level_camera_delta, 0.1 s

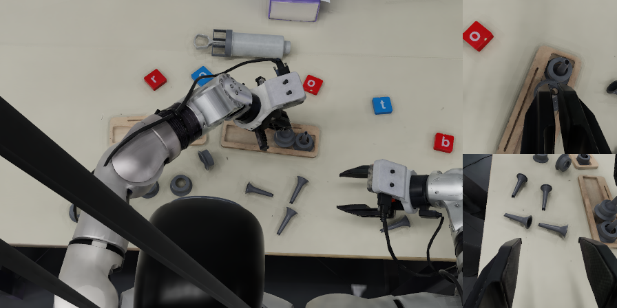R 182 863 317, -84 51 18, 14 -12 98, 49. L 95 882 448, 65 75 12, 22 -3 -98, 6. Camera 955, 0 91 40, 100 0 0

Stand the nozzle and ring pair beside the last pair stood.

R503502500499501499501 L498500502501500501494
